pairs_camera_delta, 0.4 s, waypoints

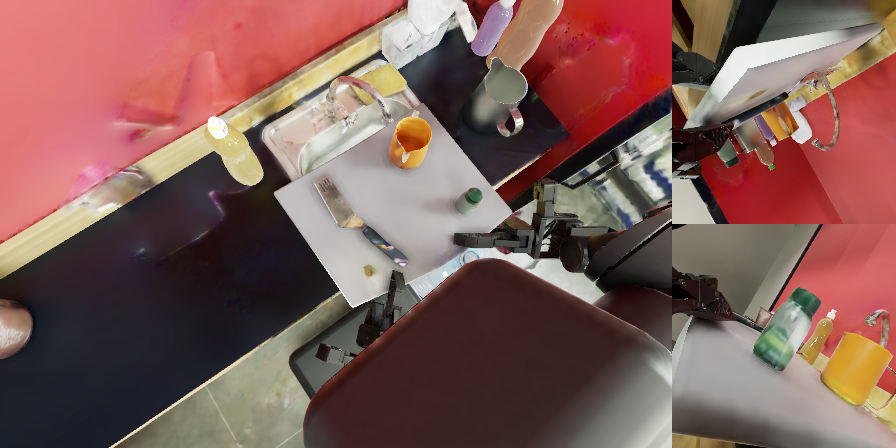R 267 25 869, -100 0 0, 0 -31 95, 41. L 119 113 849, 23 -95 20, 49 -7 -87, 39. Camera 885, 0 -22 -98

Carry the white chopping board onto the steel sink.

R: position x=+11 y=-12 z=+5 rotation rx=-0.1 ry=+0.1 rz=+1.3 grip=-41 | L: position x=+13 y=-8 z=+4 rotation rx=+0.6 ry=+0.0 rz=+0.8 grip=-39
